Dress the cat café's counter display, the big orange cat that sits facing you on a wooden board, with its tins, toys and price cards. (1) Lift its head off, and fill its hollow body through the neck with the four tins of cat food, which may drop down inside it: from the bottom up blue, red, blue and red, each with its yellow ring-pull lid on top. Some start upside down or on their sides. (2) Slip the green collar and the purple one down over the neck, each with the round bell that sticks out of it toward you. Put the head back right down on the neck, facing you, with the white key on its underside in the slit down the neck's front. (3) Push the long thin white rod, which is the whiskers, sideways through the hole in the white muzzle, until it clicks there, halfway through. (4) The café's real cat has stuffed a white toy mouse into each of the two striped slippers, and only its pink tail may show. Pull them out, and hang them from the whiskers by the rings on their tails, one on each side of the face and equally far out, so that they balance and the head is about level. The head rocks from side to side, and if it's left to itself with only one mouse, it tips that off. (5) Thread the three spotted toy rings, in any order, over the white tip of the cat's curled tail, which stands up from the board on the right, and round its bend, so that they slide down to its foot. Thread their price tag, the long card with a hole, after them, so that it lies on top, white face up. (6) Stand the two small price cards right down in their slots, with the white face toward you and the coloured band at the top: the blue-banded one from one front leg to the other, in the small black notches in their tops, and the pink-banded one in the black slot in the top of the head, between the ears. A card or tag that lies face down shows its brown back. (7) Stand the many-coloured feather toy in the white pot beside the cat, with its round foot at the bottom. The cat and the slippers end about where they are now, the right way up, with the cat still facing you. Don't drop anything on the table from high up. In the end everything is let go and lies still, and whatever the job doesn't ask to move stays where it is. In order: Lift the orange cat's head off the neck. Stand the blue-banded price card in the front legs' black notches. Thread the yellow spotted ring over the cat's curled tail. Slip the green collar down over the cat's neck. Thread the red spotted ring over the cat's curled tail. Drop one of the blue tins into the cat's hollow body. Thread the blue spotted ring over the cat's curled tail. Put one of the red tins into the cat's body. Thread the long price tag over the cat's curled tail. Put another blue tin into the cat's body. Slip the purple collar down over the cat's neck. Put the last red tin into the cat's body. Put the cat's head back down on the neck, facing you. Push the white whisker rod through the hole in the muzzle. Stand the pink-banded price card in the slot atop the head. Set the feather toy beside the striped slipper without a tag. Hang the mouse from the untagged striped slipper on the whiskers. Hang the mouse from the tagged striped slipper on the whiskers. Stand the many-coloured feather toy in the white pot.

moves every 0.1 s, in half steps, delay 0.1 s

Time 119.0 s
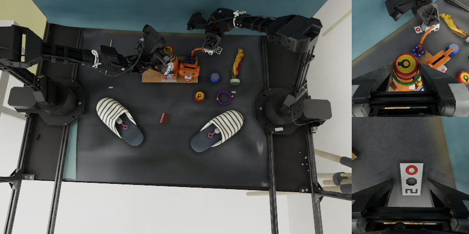C576 R546731389508600497548499588057 L494694363558559556569500428041

R504504501
R504506501
R504504501
R504506501
R506506500
R504506501 L501500502
R506506500
R506506500
R504504501
R504504501
R504504501
R506506500
R504504501
R504506501
R504504501
R506506498
R506506500
R504506501
R504504501
R504504501
R504504501
R506506500
R506506500
R504506499
R504506501
R506506500
R506506500 L501506502
R504506499 L500514500
R504504501 L498512501
R506506500 L496516501
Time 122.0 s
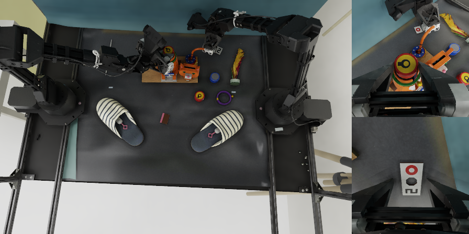C576 R546731389508600497548499588057 L495695364559558556569500428041

R506506500 L496520499
R504506501 L494522500
R504506501 L491518498
R506506500 L491518498
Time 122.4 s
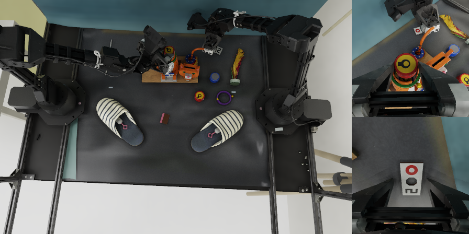C576 R546731389508600497548499588057 L495695364559558557569499428041

R506506500 L491518496498502507490
R506506500 L491518498497500505490
R506506500 L491520496
R504504501 L490520494
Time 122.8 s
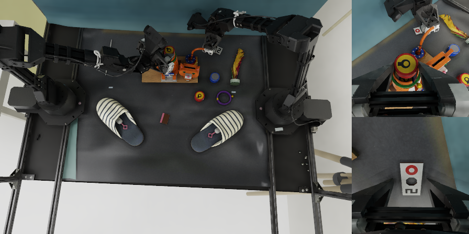C576 R546731389508600497548499588057 L495695364559558556569500428041

R506506500 L491518496
R504506501 L491518496
R504506501 L497486490499502502490
R504504501 L504454482498504499490
R506506500 L505426474
R506506500 L510398466497502495490
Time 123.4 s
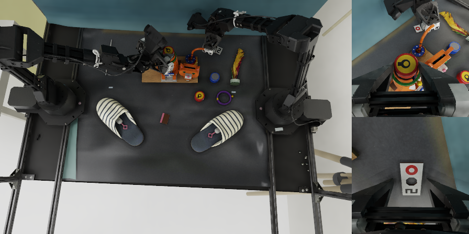C576 R546731389508600497548499588057 L495692363558560555569500427041

R506506500 L506434478497502497490
R506506500 L502478493
R504506501 L501506504
R506506500 L498510507500500500490
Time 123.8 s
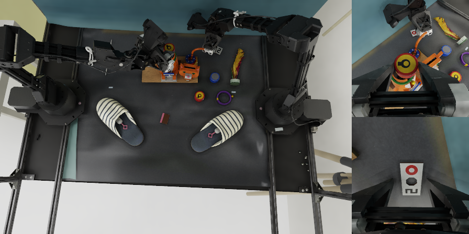C576 R546731389508600497548499588057 L495685361559560554568499427041

R506506500 L494518510
R504506501 L494520508
R504506501 L496520507
R504506501 L494520508
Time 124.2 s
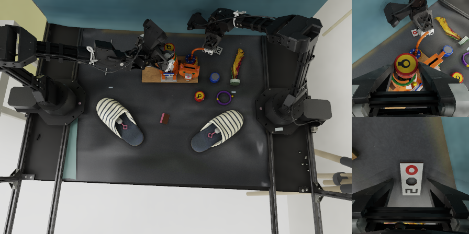C576 R546731389508600497548499588057 L495687362559560554568499427041

R506506500 L494518508501500504490
R506506500 L495512505
R504504501 L497506503
R504506501 L496506501
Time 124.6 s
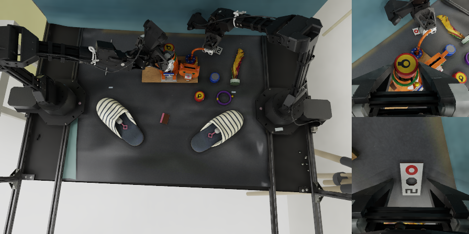C576 R546731389508600497548499588057 L495689363558561554569500427041

R504506501 L498504501
R504504501 L496502501
R506506500
R506506500 L496502501
R504506501
R504506501
R506506500
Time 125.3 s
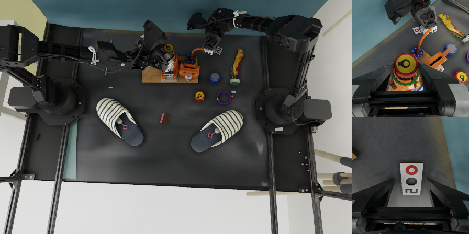C576 R546731389508600497548499588057 L494690363557561554568501427041

R506506500
R506506500
R506506500 L500504500
R506506500 L499512502
R506506500 L499516502499498498490
R506506500 L499518502
R504504501 L499520502
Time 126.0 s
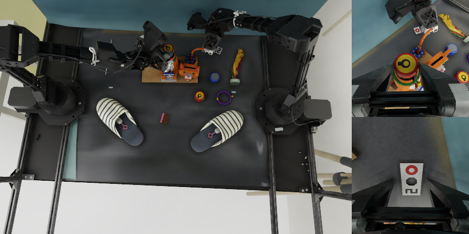C576 R546731389508600497548499588057 L494691364558560555569500427041

R504506501 L500520500
R504504501 L499516498
R504504501 L500508500
R504504501 L500506500
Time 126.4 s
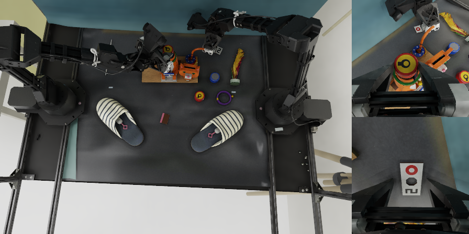C576 R546731389508600497548499588057 L494693364558560555569500427041

R506506500 L500506500
R506506500 L500506500
R506506500 L501506498
R504504501 L502504499
R504506501
R506506500
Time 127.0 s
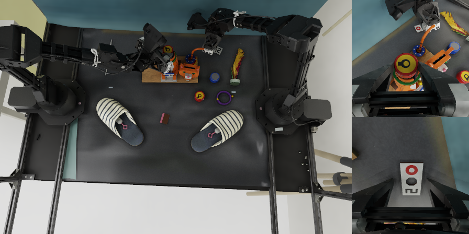C576 R546731389508600497548499588057 L494694364557561555569500428041

R506506500
R506506500
R504504501
R504506501
R504506501
R504506501
R506506500
R506506500
R506506500
R506506500
R504504501
R506506500 L502506499
R506506500 L500512500
R504504501 L500510500
R504506501 L499516498
R506506500 L498520499
